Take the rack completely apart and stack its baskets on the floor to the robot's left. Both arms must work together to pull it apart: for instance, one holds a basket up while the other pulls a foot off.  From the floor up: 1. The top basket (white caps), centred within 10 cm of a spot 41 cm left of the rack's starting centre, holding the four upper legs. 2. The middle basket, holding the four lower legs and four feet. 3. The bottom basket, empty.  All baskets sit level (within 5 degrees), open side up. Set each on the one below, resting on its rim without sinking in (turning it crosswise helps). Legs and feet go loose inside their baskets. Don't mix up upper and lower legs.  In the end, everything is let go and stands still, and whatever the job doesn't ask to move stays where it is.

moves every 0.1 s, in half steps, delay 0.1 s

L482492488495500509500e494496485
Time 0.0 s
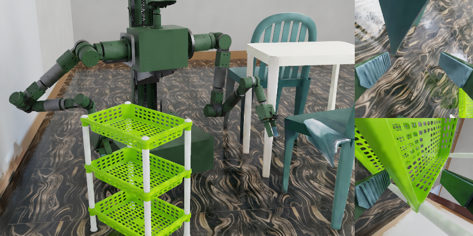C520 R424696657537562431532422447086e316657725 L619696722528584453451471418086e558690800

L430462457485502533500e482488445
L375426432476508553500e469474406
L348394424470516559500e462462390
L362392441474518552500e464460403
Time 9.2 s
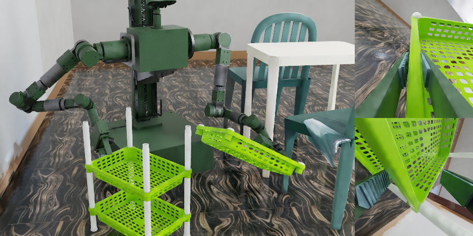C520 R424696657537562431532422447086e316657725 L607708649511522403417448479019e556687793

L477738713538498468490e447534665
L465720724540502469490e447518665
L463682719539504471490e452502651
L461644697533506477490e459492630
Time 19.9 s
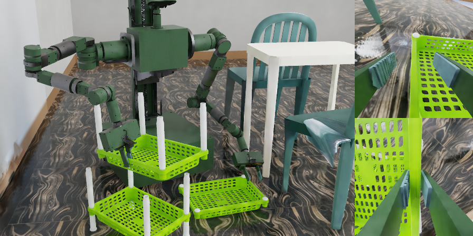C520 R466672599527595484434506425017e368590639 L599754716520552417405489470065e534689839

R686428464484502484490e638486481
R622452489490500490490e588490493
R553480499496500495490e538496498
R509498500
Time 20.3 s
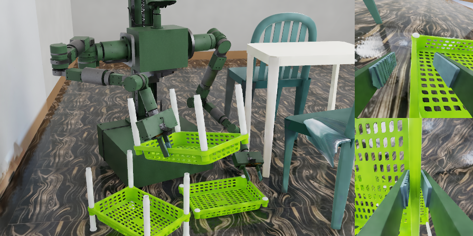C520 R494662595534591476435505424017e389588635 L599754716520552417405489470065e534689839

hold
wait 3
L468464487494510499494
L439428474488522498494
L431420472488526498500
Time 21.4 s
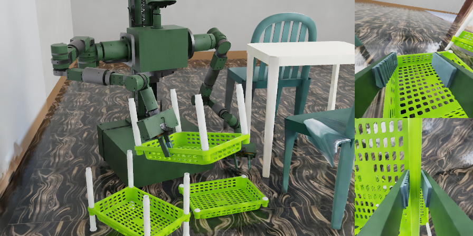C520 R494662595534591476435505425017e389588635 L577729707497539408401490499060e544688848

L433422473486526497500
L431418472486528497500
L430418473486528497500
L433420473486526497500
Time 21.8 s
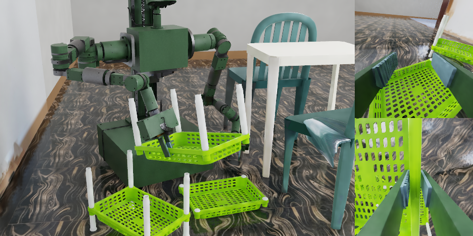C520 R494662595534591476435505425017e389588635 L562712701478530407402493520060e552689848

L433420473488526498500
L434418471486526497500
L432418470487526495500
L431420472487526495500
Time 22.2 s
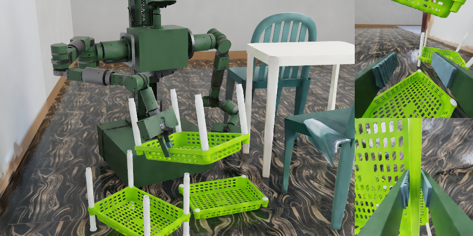C520 R494662595534591476435505425017e389588635 L547694695461521411408498540060e560691841

L431416472486528497500
L433418473486528497500
L434416471486526497500
L434418471486526497500
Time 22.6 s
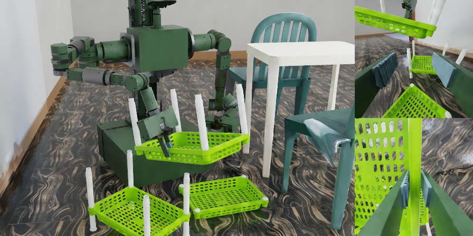C520 R494662595534591476435505425017e389588635 L532677689444514419418505558060e568692827

L433418473486526497500
L431414472486526497500
L431416472486528497500
L434416471486528497500
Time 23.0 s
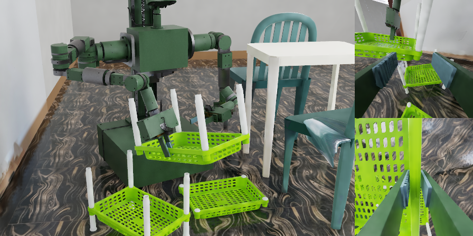C520 R494662595534591476435505425017e389588635 L517660683428507431432513572060e574690808

L434416471486526497500
L431414472484526496500
L431416472484526496500
L461450483492516498500
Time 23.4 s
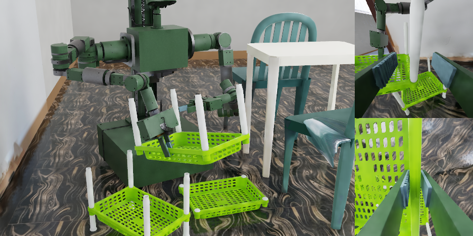C520 R494662595534591476435505425017e389588635 L503642677416503446448523582060e577685789

L493484496
hold
hold
hold
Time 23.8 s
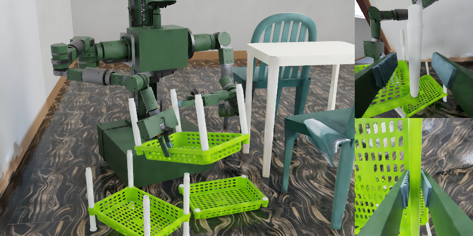C520 R494662595534591476435505425017e389588635 L501640676415502448450524583060e577682783

L483490493500500500484
L467480489500500500484
L461474488500500500494
L464476487
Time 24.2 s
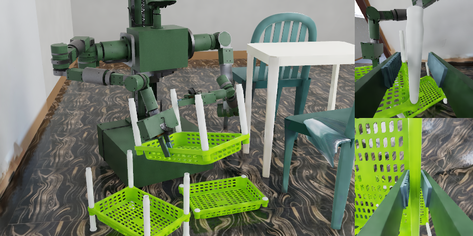C520 R494662595534591476435505425017e389588635 L496637674415503448450524583045e575682780

L479486493498500499460
L496496498498500499460
L500500500500500500471
L500500500500500500479
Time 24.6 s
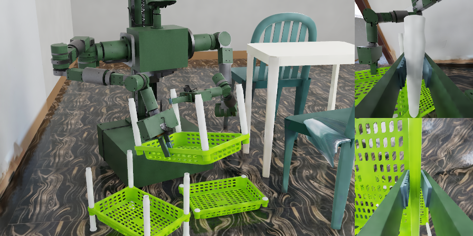C520 R494662595534591476435505424017e389588635 L493635673415503448450524583021e573681777

L500500500500500500479
L500498500500500500479
L500484525488506493490
L498470549476512485490
L499470547484524484490
L497476539493534487490
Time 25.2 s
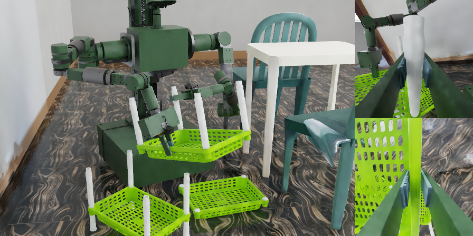C520 R496661597536591478434508425017e389588635 L494633678412505452456532584021e577679776

R496500495 L496476532497538489490
R495502493 L496478528500538491490
R495502488 L494474531501540494490
R496500498 L498482520506538494490
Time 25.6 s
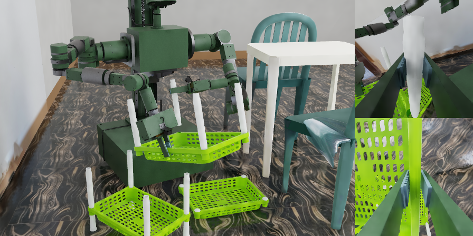C520 R493662594534591476434505425017e389588635 L492627686403511480485535592022e586668764

L498480520507536492490
L500478525507536492490
L534458534504518489490
L564438542503500486490
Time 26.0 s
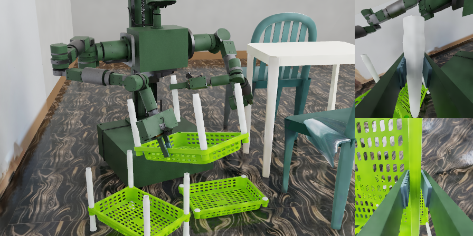C520 R493662594534591476434505425017e389588635 L494621693402518506512531594021e590656753

L544464524500496491490
L511494504
hold
hold
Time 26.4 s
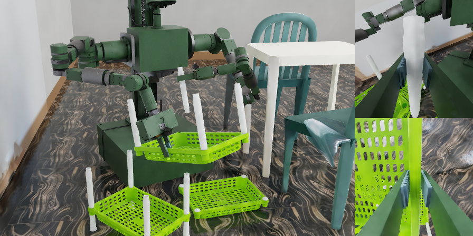C520 R493662594534591476434505425017e389588635 L500616696402521505511530595021e596652753

hold
L499508497e499502502
L500528487505496496490e498506504
L503554474507490490490e495514509
L506582464510486485490e492520514
L510610457515482481490e492526519
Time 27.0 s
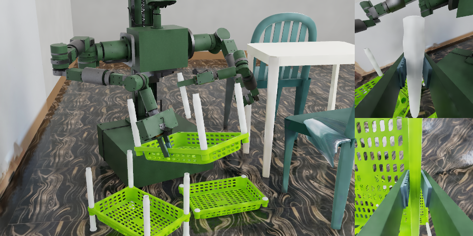C520 R493662594534591476434505425017e389588635 L501627691404528500507525597021e595655754

L513636455517480477490e489532524
L520658459519478474490e487536527
L528676465522478469490e486538531
L533688477521478466490e484540534
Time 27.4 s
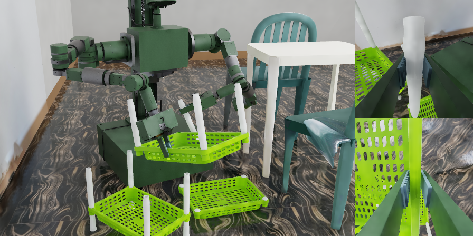C520 R493662594534591476434505425017e389588635 L505660681413547490494511599021e592662760

L540696490520478463490e482542538
L550704504522478460490e481542540
L555704521521480457490e480540541
L561698535519484456490e479540543
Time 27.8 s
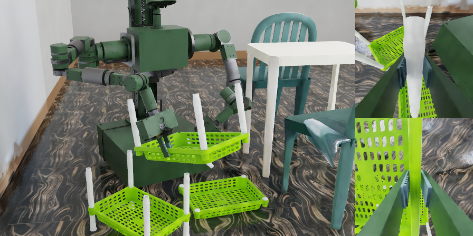C520 R493662594534591476434505425017e389588635 L516704682434574487480499598021e588671768

L565688549518486458490e478538545
L565674556515488456490e478536545
L563656564514492458490e478532545
L562640570513496459490e478530545
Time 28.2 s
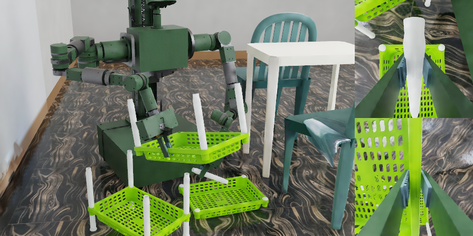C520 R493662594534591476434505425017e389588635 L530742694462592493470495595021e584678778

L558620570509498462490e480526541
L552602567507500465490e480524541
L544584561507502470490e481520535
L536566551504502475490e485516528
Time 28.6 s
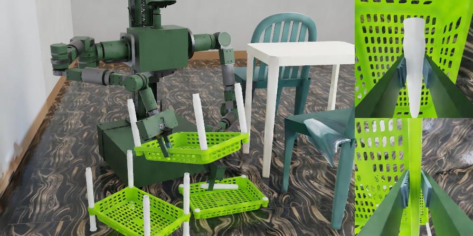C520 R493662594534591476434505425017e389588635 L542765707488599498469498595021e580683786

L528548540502502480490e488512526
L522534530501502485490e492508519
L511518517502500492490e495504509
L503506506e496502503
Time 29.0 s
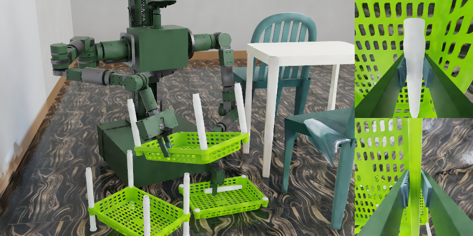C520 R493662594534591476434505425017e389588635 L546772714499600500470500595021e578685790

hold
hold
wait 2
R500502509504502502490e507498499
R500506534511510508490e523494499
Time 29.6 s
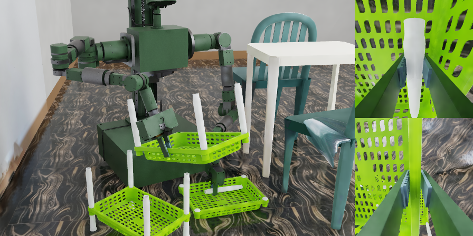C520 R493662595534591477434506426017e391588635 L547773714499600500470500595021e578685790

R501506564520518518490e545488502
R499504586527524526490e562482504
R492498598527528530490e570478506
R487490600523528533490e566478509
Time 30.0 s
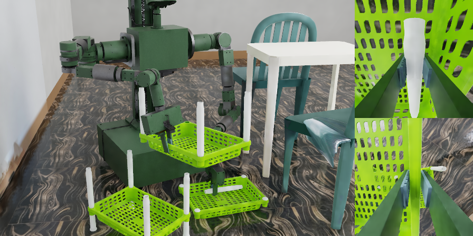C520 R492663612514599490419505441017e401585636 L547773714499600500470500595021e578685790

R484484587517524532490e562480511
R485482569511518526490e549482511
R489486542507510517490e528490506
R496494516503504506490e511496504
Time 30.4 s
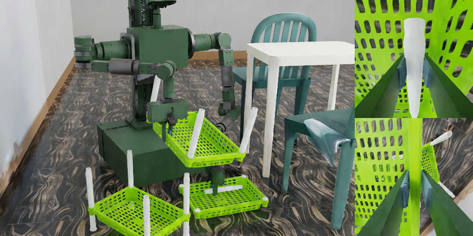C520 R490660628494600499412494453017e411582638 L547773714499600500470500595021e578685790

hold
hold
hold
hold
L500500500500500500521
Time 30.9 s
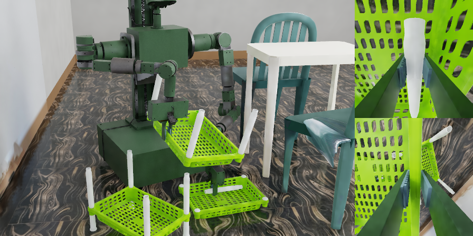C520 R490660628493600499412494454017e412581638 L547773714499600500470500595021e578685790

L500500500500500500521
L500500500500500500514
hold
hold
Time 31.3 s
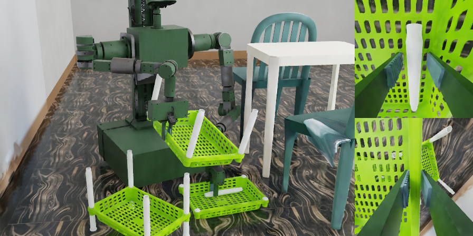C520 R489660628493600499412494454017e412581638 L547773714499600500470500595041e578685790

hold
L500466500
L500430500
L502412501500500500518e486508513
L502402501500500500518e476508510
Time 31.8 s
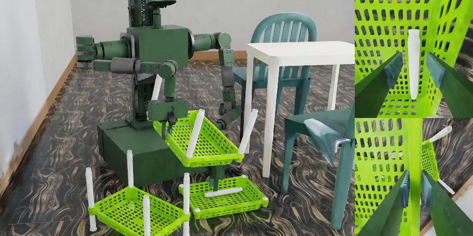C520 R489660628493600499412494454017e412581638 L547760714500600500470500595054e578686791

L495442502500500500505
L497488501
hold
hold
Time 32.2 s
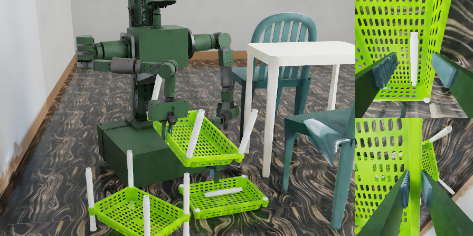C520 R489660628493600499412494454017e412581638 L546753714500600500469500595060e577686790

L507496488499498502500e503498495
L523484453495492509500e511490476
L542462409490484518500e522476455
L559436370485478524500e529464434
L567404339478474531500e534452421
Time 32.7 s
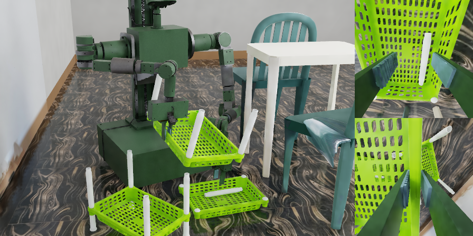C520 R489660628493600499412494454017e412581638 L555745697489599493459501591060e580681783

L574368315469470540500e536440413
L574334306464470546500e534432412
L572306309458472548500e532424412
L570288324455472549500e529424422
